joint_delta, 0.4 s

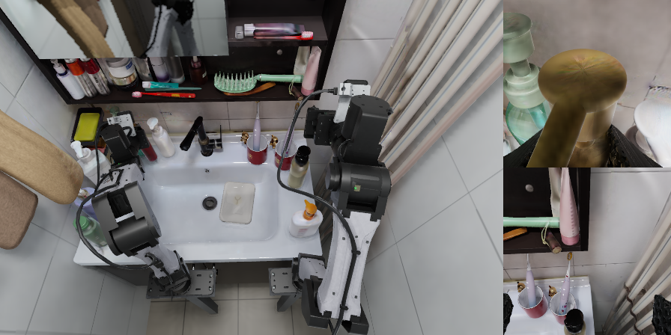R joints -10 64 108 -65 -4 -2, 265 -222 483, 93 -8 -37, -9 -100 0, 94. L joints 24 95 57 19 13 3, 469 361 204, 93 17 -32, 19 -98 3, 32. Camera -160 -32 946, 53 -1 -85, -2 -100 -1

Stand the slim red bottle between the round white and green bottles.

L499504500514490496490
